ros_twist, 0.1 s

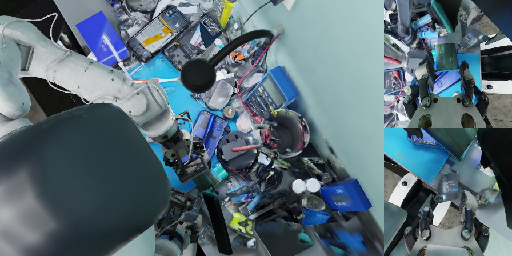R 157 -113 13, 48 24 -84, 55 -83 8, 64. L 250 -28 64, 9 -71 -70, -97 8 -21, 57. Camera 190 -96 1269, 9 13 -99, 82 -58 0

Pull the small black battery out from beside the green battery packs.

right_twist: {linear: {x: -0.003, y: -0.008, z: -0.006}, angular: {x: -0.27, y: 0.38, z: -0.33}}
right_gripper: {position: 0.063}
left_twist: {linear: {x: 0.000, y: 0.000, z: 0.000}, angular: {x: 0.00, y: 0.00, z: 0.00}}
left_gripper: {position: 0.044}
